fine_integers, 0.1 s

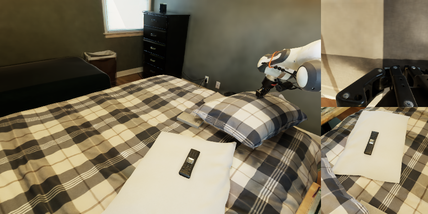R 549 -616 190, 22 -4 -97, 13 99 -1, 9. Camera 163 559 715, 65 -56 -51, -62 -78 5
54902,-61556,19033,1827,29128,-401,867

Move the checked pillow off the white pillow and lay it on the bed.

56271,-62030,16196,1483,28734,-169,1
